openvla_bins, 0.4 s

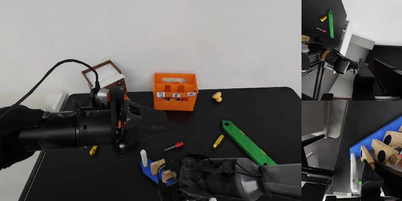R 127 270 470, 20 60 77, -33 -70 63, 13. L 12 42 284, 98 -3 21, 9 -84 -54, 28. Camera 628, -4 -65 -76

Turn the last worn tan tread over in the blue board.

127 128 127 127 127 129 73 128 128 128 128 128 128 73
